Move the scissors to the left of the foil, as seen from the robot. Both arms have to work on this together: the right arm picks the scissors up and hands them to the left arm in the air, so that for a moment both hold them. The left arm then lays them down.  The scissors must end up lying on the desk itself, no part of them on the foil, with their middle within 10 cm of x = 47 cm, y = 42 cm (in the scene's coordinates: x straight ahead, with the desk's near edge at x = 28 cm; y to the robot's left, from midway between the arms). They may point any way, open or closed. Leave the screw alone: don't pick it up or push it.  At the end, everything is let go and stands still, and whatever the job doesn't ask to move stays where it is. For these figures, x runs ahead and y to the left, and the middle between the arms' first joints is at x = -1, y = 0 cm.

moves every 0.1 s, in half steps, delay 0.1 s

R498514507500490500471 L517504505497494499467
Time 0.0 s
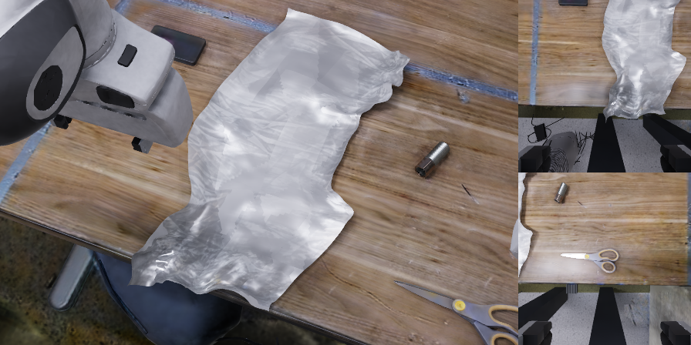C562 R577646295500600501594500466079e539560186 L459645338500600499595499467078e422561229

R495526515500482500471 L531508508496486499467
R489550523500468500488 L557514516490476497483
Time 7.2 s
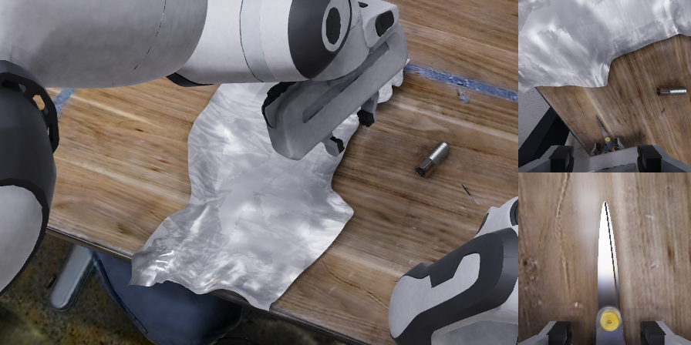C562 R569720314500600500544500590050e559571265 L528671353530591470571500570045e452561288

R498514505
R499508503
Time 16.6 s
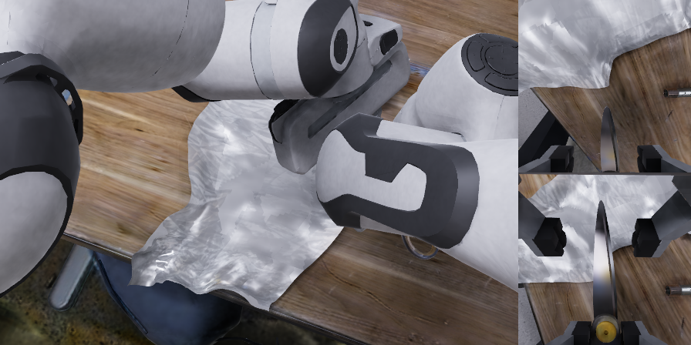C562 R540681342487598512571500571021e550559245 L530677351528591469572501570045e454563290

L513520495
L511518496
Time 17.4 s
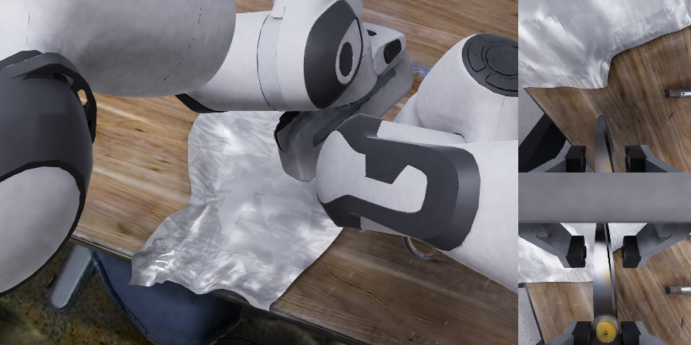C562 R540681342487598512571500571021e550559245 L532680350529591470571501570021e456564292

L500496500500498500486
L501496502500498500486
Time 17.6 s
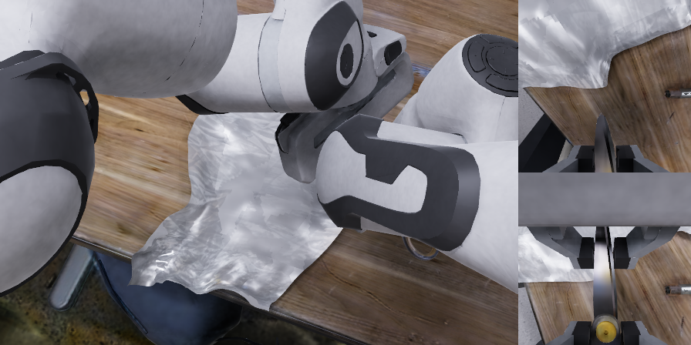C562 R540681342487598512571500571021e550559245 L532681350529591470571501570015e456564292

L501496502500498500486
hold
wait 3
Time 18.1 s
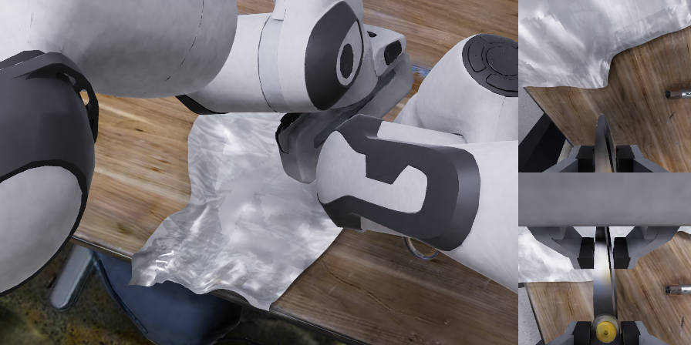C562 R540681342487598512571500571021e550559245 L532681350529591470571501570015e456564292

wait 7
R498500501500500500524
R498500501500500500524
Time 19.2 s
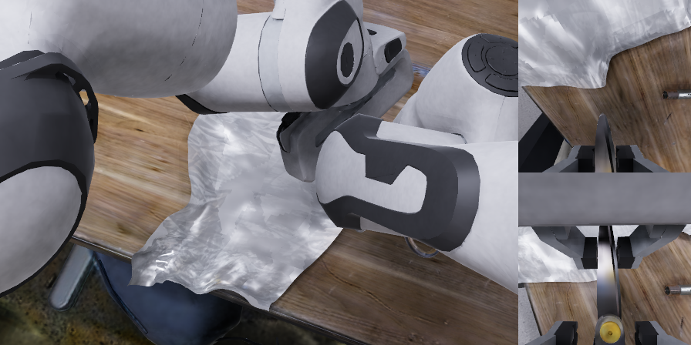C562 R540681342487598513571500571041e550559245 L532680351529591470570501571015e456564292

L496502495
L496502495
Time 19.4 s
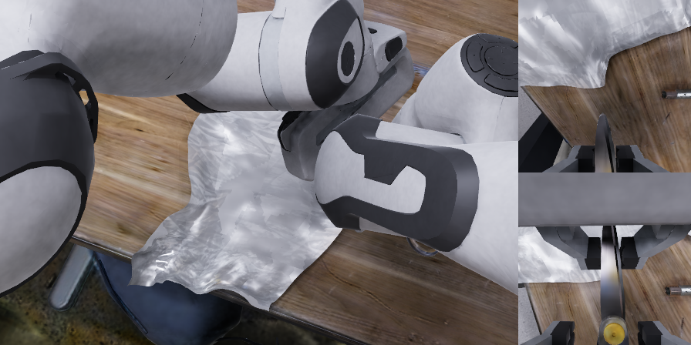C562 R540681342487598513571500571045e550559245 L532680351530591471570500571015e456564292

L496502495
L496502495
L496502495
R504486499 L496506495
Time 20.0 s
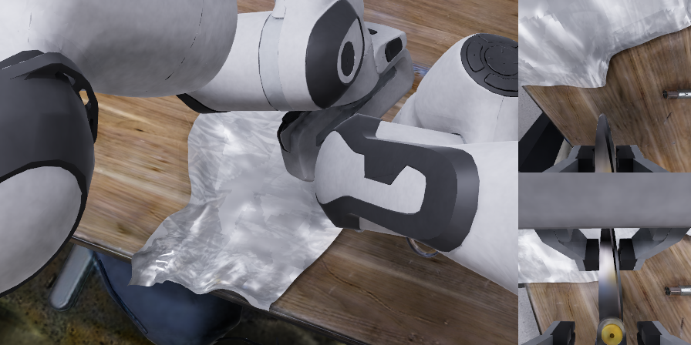C562 R540680342487598513571500571045e550559244 L532680350529591470570501571015e456564292

R525434474497502499500 L453500534
R533432467494502496500 L428496549499502498490
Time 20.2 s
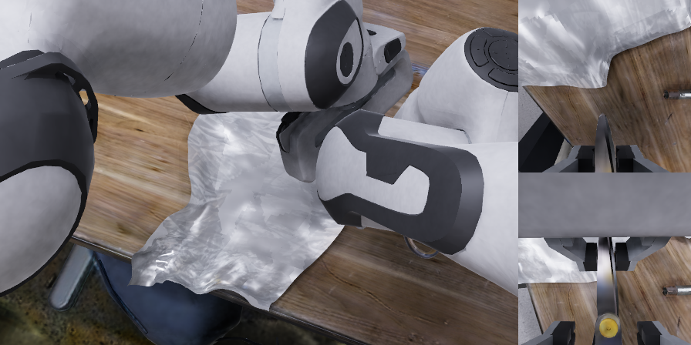C562 R540677342487598513571500571045e550558242 L531680351529591470570501571015e456564292

R537440461491502493500 L412492557
R540452456490500491500 L408488556499504496490
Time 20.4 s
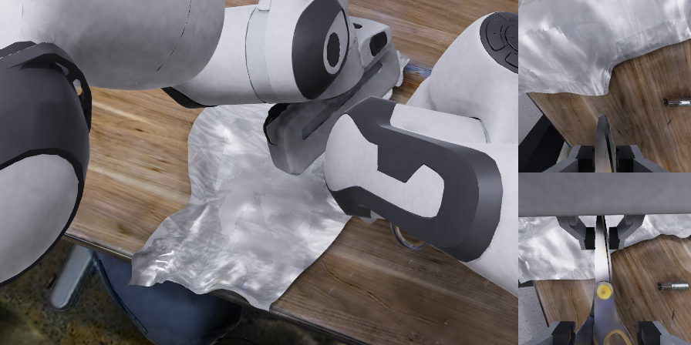C562 R542672341487598512571500571045e550557237 L527681354530591470570501572015e454564293

R543464453490500489500 L407486550499504496490
R544472450489502487500 L407486544498504494490
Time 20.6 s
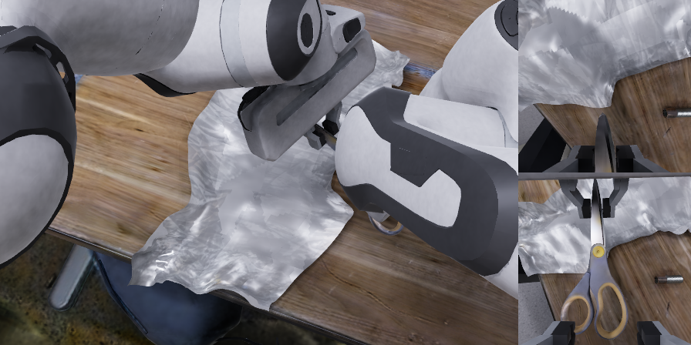C562 R544668339489599510571501571045e549556233 L520680358530590469569501572015e452564293

R546476450489502487500 L410486539499504496490
R546478450489502487500 L409488537497504497490
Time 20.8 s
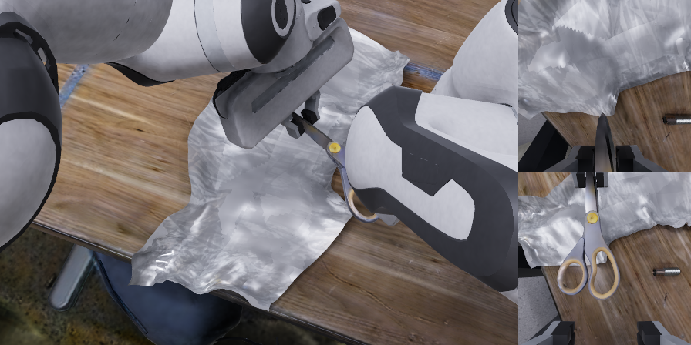C562 R546666336491599508571501571045e549555230 L513679362531589468570501572015e450563293

R548480449489502487500 L406490536497504497490
R550482448491502486500 L408492533499504496490
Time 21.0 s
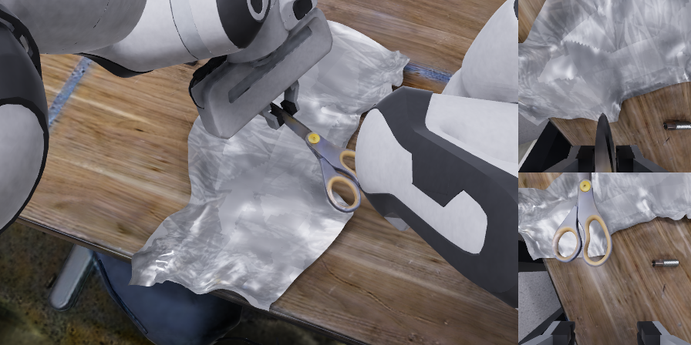C562 R549664333493600505571501571045e549555227 L507678364532589467569501572015e448563294

R543486453492502488500 L404492534499504496490
R535490460494502489500 L404492534499506496490
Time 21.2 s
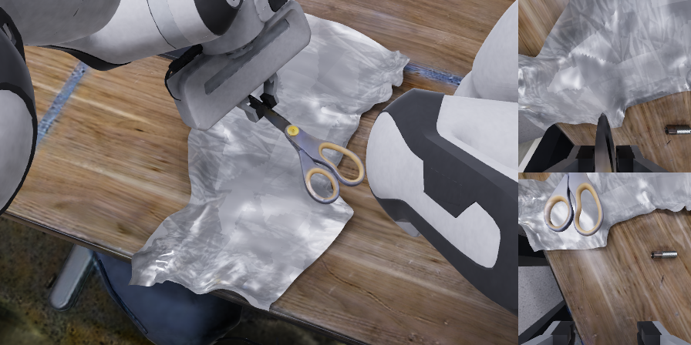C562 R552662331495600503571501571045e549554225 L500678367534588467569501572015e447563294

R528494467495502491500 L403492532497506497490
R522498473495500493500 L402494535497506499490
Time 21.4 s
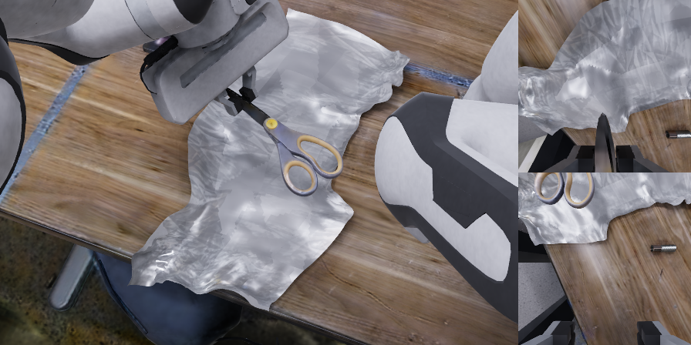C562 R554661329497600502571501571045e549554223 L493678369535587466569500572015e445563294

R518500479495500493500 L400494536497506499490
R515500484498500494500 L402496535498506501490
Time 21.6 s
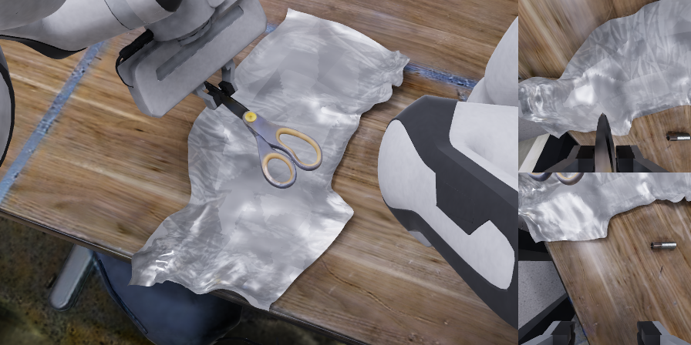C562 R554661327497600501571501571045e549554222 L487677371537586465569500573015e443563295

R514502486 L400498536498506501490
R512502487 L399500538498508501490
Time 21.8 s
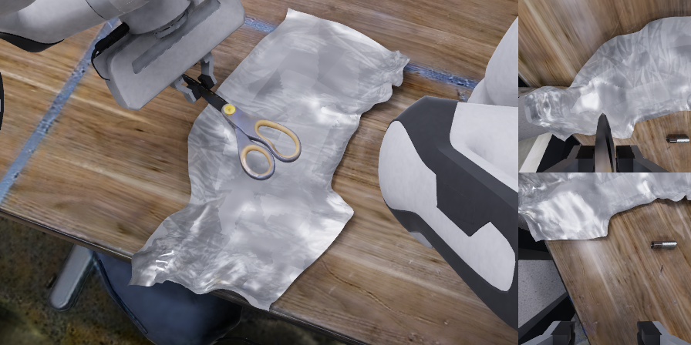C562 R554661327498600501571501571045e549554222 L480676373538585465569500573015e441563295

R512502487 L399504538498508501490
R510500488 L398508541499508503490
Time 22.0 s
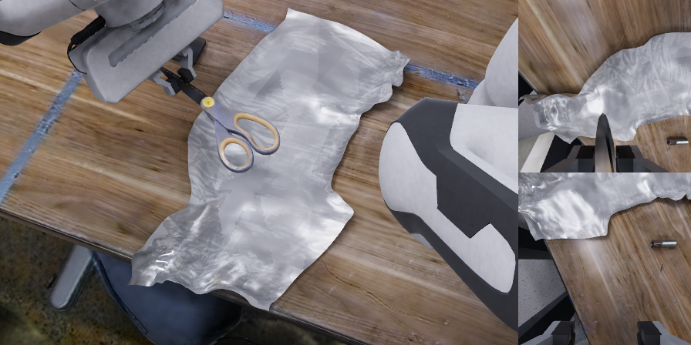C562 R555661327498600501571501571045e549554222 L473675375539585464568499573015e439563296

R507498491 L397512543498508505490
R505498496 L399516545498508505490
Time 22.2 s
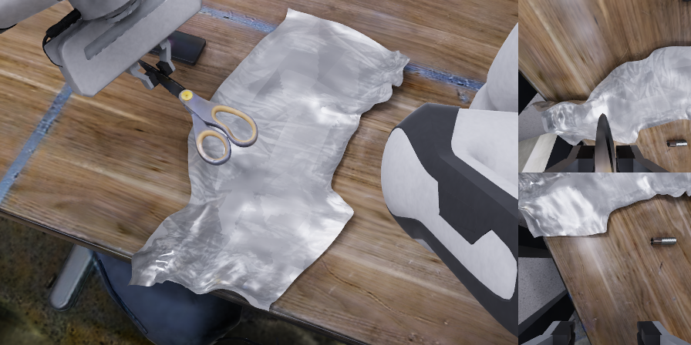C562 R556661326499600500571500571045e549554221 L466674377540585465568498573015e438563296

L399520549498508505490
L399524551498508505490
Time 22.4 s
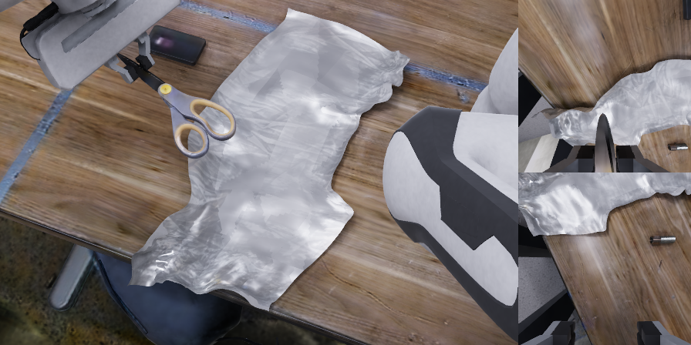C562 R556661325500600501571500571045e549554220 L460674379540585465568498573015e436563298

L399526551498508505490
L399536549498508505490
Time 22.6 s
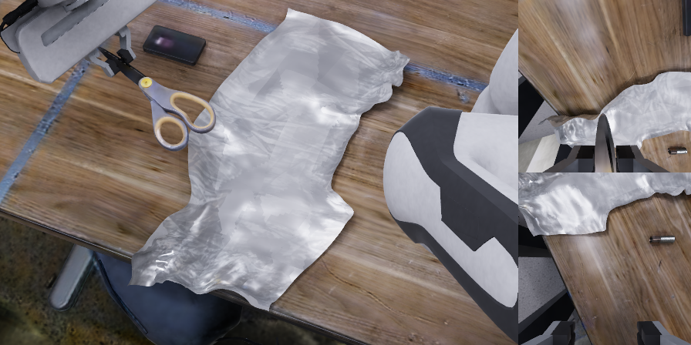C562 R556661325500600501571500570045e549554220 L453674382540585465568498573015e435565300

L400544548498508505490
L402550546498508505490
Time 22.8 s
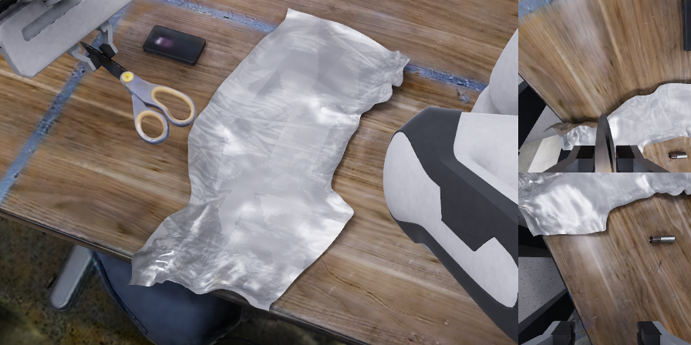C562 R556661325500600501571500570045e549554220 L447676385540585465568498573015e433566303

L407562544496508506490
L413574542496510506490
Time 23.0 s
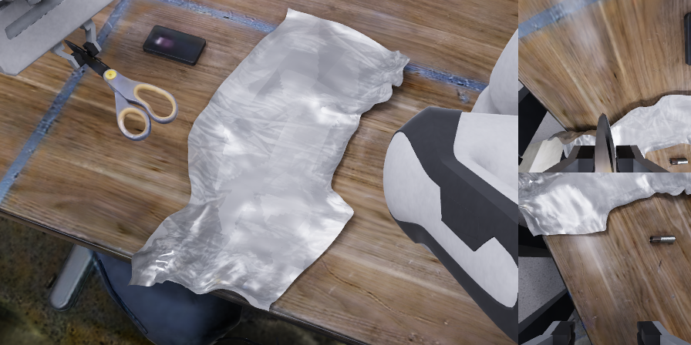C562 R556661325500600501571500570045e549554220 L441678388540585465568498573015e432568306

L419580540496510506490
L427590534496510506490
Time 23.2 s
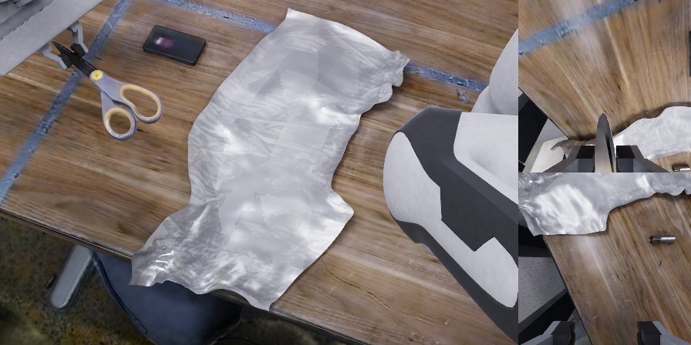C562 R556661325500600501571500570045e549554220 L436682390540585465568498573015e431571310

L435598532498508505490
L441602530498508505490
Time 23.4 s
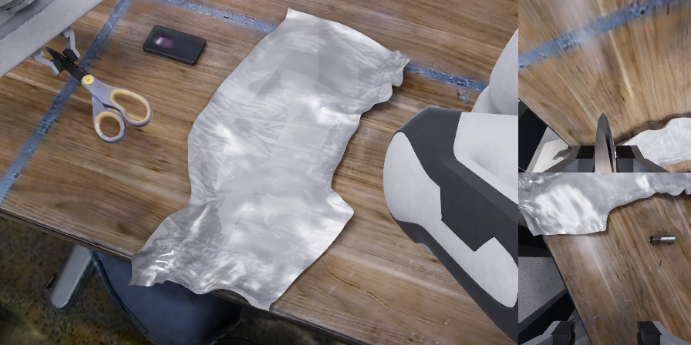C562 R556661325500600501571500570045e549554220 L432688392540584464568498573015e429575314

L448606527500508506490
L457608524500508506490
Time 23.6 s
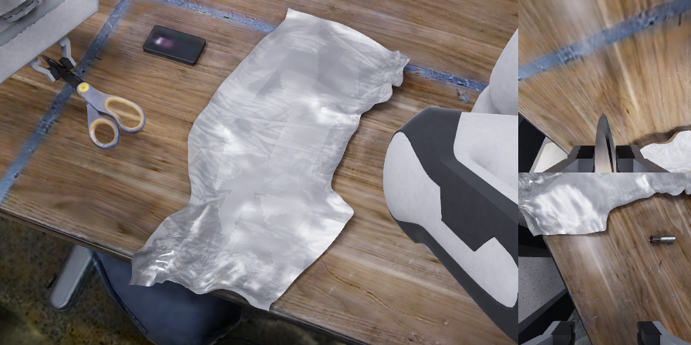C562 R556661325500600501571500570045e549554220 L429694393540584464569499573015e428578318

L462604520499508504490
L470582517499506504490
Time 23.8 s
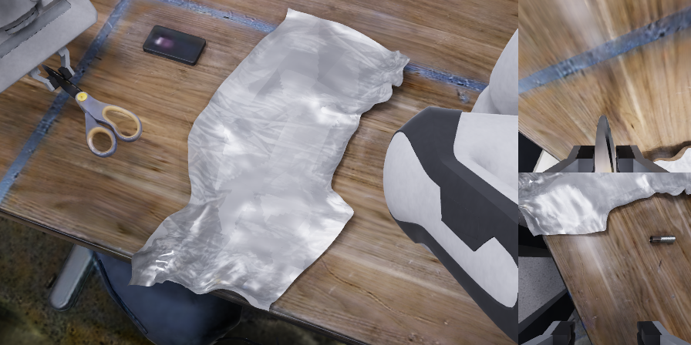C562 R556661325500600501571500570045e549554220 L427701394539584463569499572015e428582321

L474572516501506504490
L478560516501506502490
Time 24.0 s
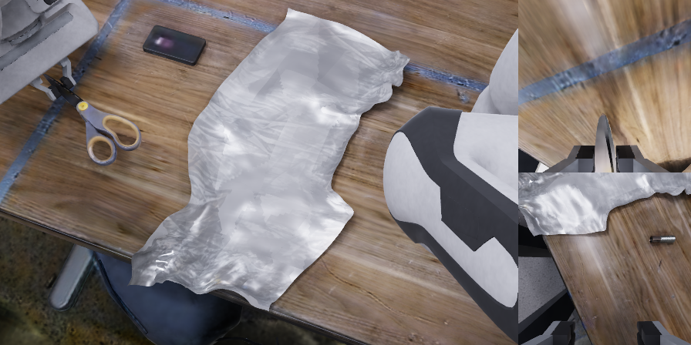C562 R556661325500600501571500570045e549554220 L425707394539584463569500572015e427585324

L482554515
L483550512
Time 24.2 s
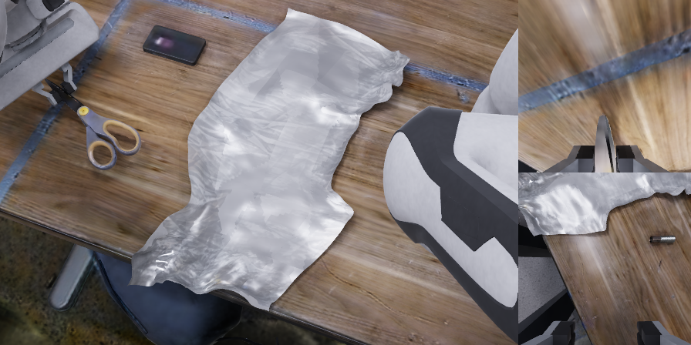C562 R556661325500600501571500570045e549554220 L425710394538584462570501572015e427588325

L483546512
L485540512
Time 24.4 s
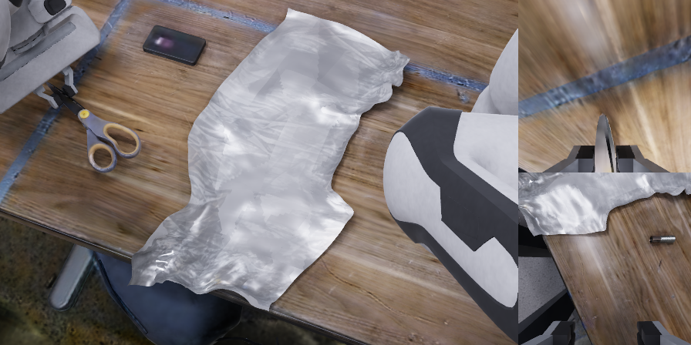C562 R556661325500600501571500570045e549554220 L425712394538584462570501572015e427589327

L487538511
L488536513
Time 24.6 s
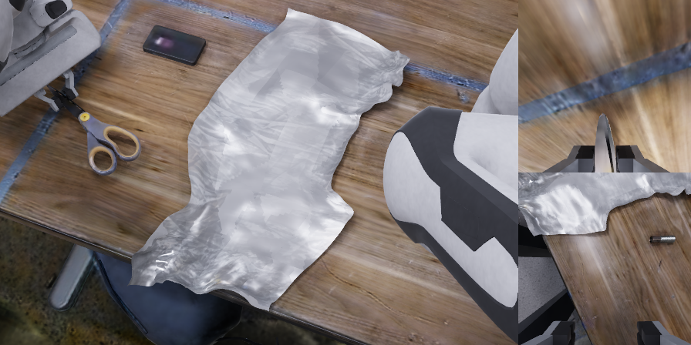C562 R556661325500600501571500570045e549554220 L424714394538584462570501571015e427590327

L488536513
L490536512
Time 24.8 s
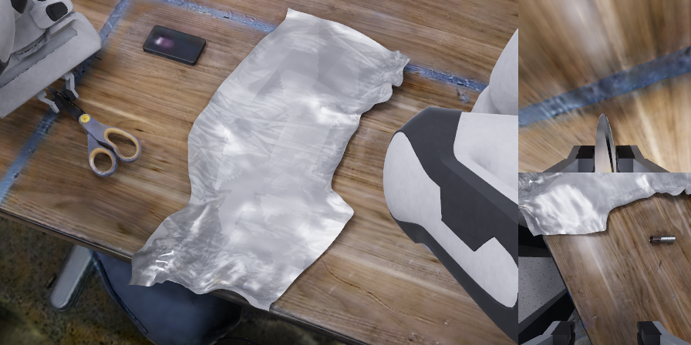C562 R556661325500600501571500570045e549554220 L424715395537584461570502571015e427591328

L489534510
L489530510
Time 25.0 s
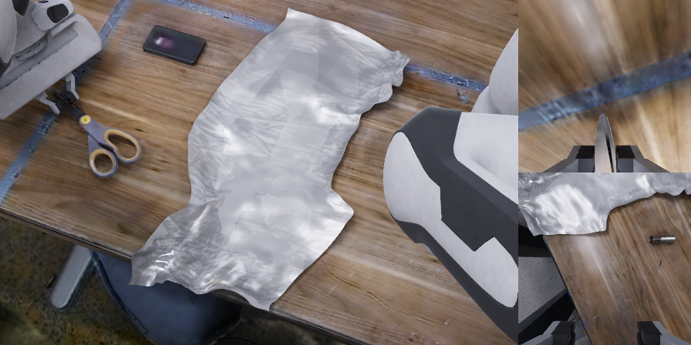C562 R556661325500600501571500570045e549554220 L424716395537584461570502571015e427592328

L489526510
L489522510
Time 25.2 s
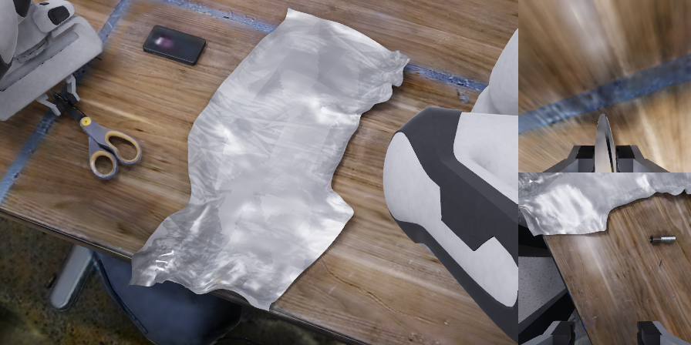C562 R556661325500600500571500570045e549554220 L424717395537584461570502571015e427592329

L489520510
L489520510504502499526
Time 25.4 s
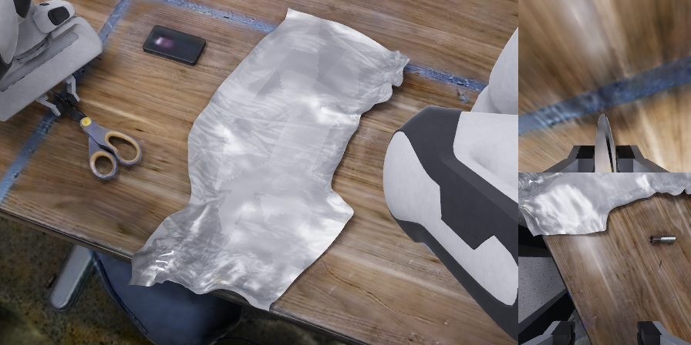C562 R556661326500600500571500570045e549554220 L424717395537584461570502571015e427593329

L491518510502502499526
L494514506502502499523
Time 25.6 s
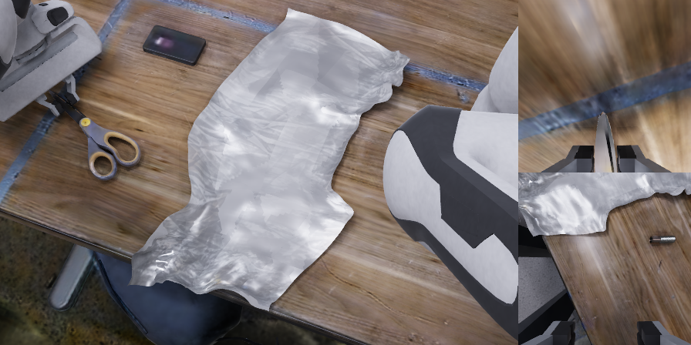C562 R556661326500600500571500570045e549554221 L423718395537585462571501571027e426593329

L497508503
hold
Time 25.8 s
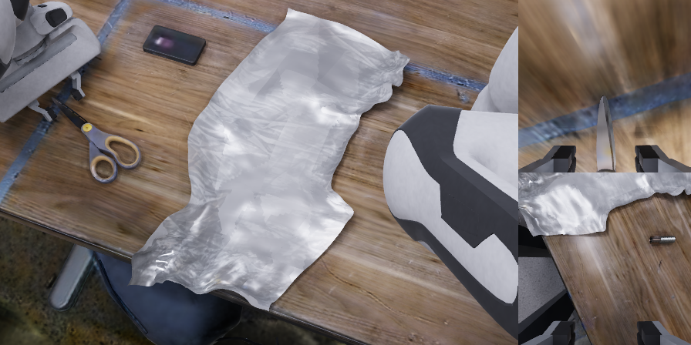C562 R556661326500600500571500570045e549554221 L423720396538585462571500571040e426594330

hold
hold
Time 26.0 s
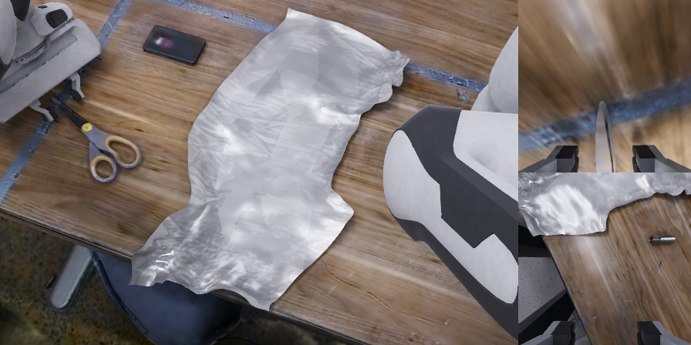C562 R556661326500600500571500570045e549554221 L423720396538585462571500570038e426595330

hold
hold
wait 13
